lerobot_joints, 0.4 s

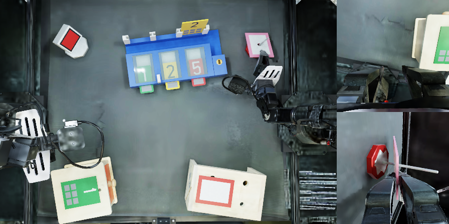R joints -8 9 70 -92 65 79, 219 -312 55, 91 0 -41, 41 0 91, 3. L joints -14 -29 32 0 86 -26, -46 283 205, -1 0 -100, -98 -20 0, 29. Camera -1 1 853, 5 -2 -100, 0 -100 2
{"right_j1.pos": -7.9, "right_j2.pos": 8.9, "right_j3.pos": 70.0, "right_j4.pos": -92.1, "right_j5.pos": 64.6, "right_j6.pos": 78.8, "right_grip.pos": 4, "left_j1.pos": -13.7, "left_j2.pos": -29.5, "left_j3.pos": 31.9, "left_j4.pos": 0.1, "left_j5.pos": 86.4, "left_j6.pos": -26.1, "left_grip.pos": 46}

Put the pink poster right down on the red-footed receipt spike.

{"right_j1.pos": -7.4, "right_j2.pos": 11.7, "right_j3.pos": 70.0, "right_j4.pos": -93.3, "right_j5.pos": 65.0, "right_j6.pos": 81.9, "right_grip.pos": 0, "left_j1.pos": -13.7, "left_j2.pos": -29.5, "left_j3.pos": 31.9, "left_j4.pos": 0.1, "left_j5.pos": 86.4, "left_j6.pos": -26.1, "left_grip.pos": 47}
